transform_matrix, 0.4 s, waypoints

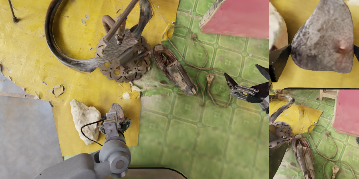R 415 -336 374, 77 21 -60, 26 -97 0, 101. L 248 66 60, 33 8 -94, 20 -98 -1, 91. Camera 298 3 909, 10 -3 -99, 0 -100 3
right matrix: 0.579 0.258 0.773 0.415 0.151 -0.966 0.209 -0.336 0.801 -0.004 -0.599 0.374; gripper: 0.101
left matrix: 0.923 0.203 0.326 0.248 0.188 -0.979 0.078 0.066 0.335 -0.010 -0.942 0.060; gripper: 0.091

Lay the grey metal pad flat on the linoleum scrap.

left matrix: 0.915 0.226 0.333 0.266 0.212 -0.974 0.080 0.102 0.343 -0.002 -0.939 0.097; gripper: 0.051
